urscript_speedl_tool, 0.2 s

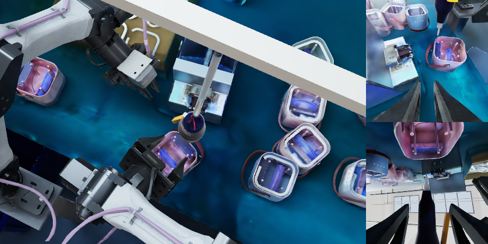R -23 922 183, 54 55 63, -73 -8 68, 56. L -67 963 320, 61 58 -53, -64 -3 -77, 18. Camera 1090, 0 97 25, 100 0 0

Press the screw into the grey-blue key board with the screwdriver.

speedl(in_tool([-0.015, 0.004, 0.022, 0.00, 0.00, 0.00]), a=5) # right
rq_move(96) # right
speedl(in_tool([0.000, 0.000, 0.000, 0.00, 0.00, 0.00]), a=5) # left
rq_move(205) # left
